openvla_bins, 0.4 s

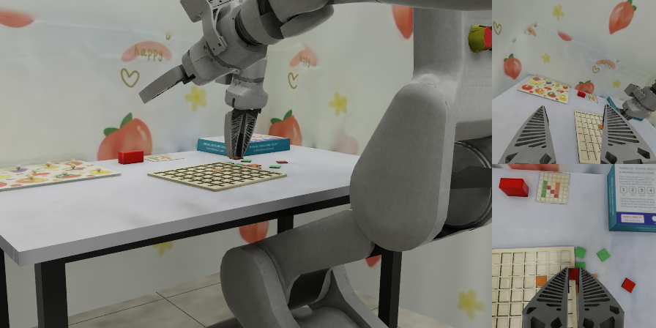R -25 -29 1263, -16 93 33, 71 -12 69, 20. L -123 -141 915, -54 20 82, 69 -44 57, 119. Camera 230, 1 -98 -18

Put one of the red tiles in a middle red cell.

104 134 95 128 125 127 31 128 128 128 128 128 128 252
